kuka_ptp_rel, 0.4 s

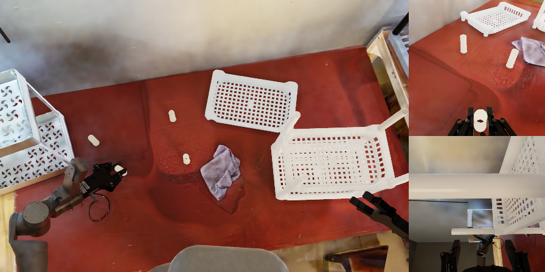R joints -77 42 52 -103 101 58 63, 215 -367 226, 64 76 0, 0 0 -100, 69. L joints 32 38 -18 -107 -23 10 -55, 351 261 69, 55 -71 -44, -76 -64 8, 18. Camera 106 21 1084, 31 -1 -95, -4 -100 0

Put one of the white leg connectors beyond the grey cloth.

R: GRIP(69.7)
L: PTP_REL {A1 -18.56, A2 -3.49, A3 20.27, A4 5.09, A5 1.48, A6 5.18, A7 6.39}
L: GRIP(3.6)
